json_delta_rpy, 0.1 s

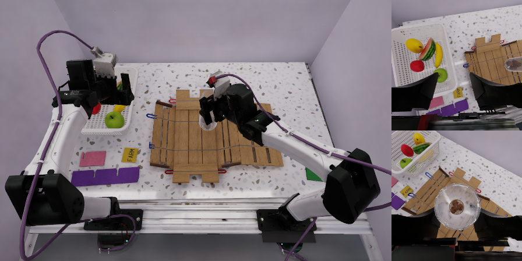R 354 -36 196, 73 53 -43, 60 -80 1, 71. L 389 285 226, 78 -19 -60, -20 -98 6, 87. Camera -118 14 850, 50 0 -87, 0 -100 0

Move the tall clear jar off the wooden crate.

{"right": {"position": {"x": 3.2, "y": -9.5, "z": 3.5}, "rotation": {"roll": 0.0, "pitch": 0.1, "yaw": -1.4}, "grip": 0.63}}
